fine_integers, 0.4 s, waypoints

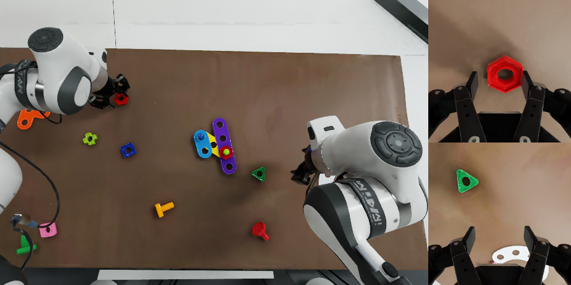R 499 -262 127, -2 -1 -100, 85 -52 -1, 74. L 731 347 18, -1 -1 -100, 67 -75 0, 59. Camera 459 14 760, 15 -2 -99, 0 -100 2
49900,-26162,12742,27371,15393,-363,7374,73114,34695,1755,29268,11152,-237,5943

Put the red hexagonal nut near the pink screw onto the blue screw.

48956,-27287,13179,27221,15629,-53,7399,73763,34488,1229,29317,11394,-14,5932
